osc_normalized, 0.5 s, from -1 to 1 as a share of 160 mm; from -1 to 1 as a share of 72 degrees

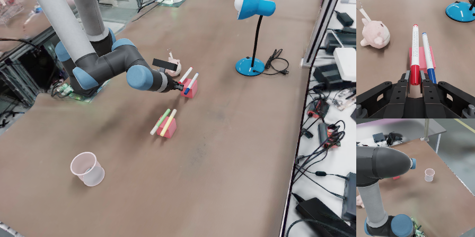R 499 48 101, 5 71 -70, 100 -8 0, 15. Camera 882 -603 762, -34 56 -76, 90 42 -11

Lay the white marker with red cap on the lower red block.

[-0.010, -0.011, -0.137, 0.004, 0.003, -0.006, 1.00]
